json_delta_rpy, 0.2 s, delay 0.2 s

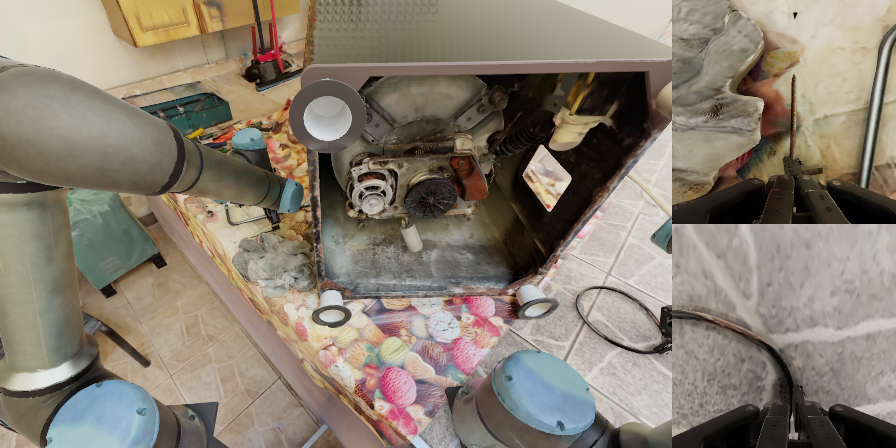R 109 -760 16, -5 20 -98, -97 -24 0, 5. L 567 140 17, 3 -7 -100, 93 36 0, 1. Camera -121 2 717, 70 -5 -72, -8 -100 0

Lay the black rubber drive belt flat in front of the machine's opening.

{"right": {"grip": 0.00}, "left": {"position": {"x": -2.1, "y": 7.3, "z": 13.6}, "grip": 0.18}}
